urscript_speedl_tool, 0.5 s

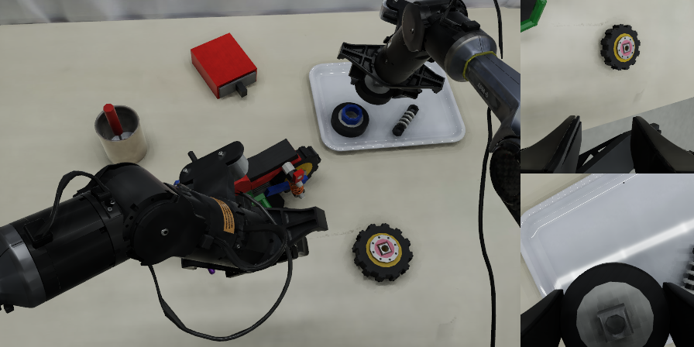R 218 643 520, -5 95 32, 95 15 -28, 66. L 45 526 186, 56 81 15, 82 -58 6, 37. Camera 737, 3 88 47, 100 -4 0

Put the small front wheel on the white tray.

speedl(in_tool([0.039, 0.031, 0.087, -0.14, 0.02, -0.12]), a=5) # right
rq_move(192) # right
speedl(in_tool([0.000, 0.000, 0.000, 0.00, 0.00, 0.00]), a=5) # left
rq_move(157) # left
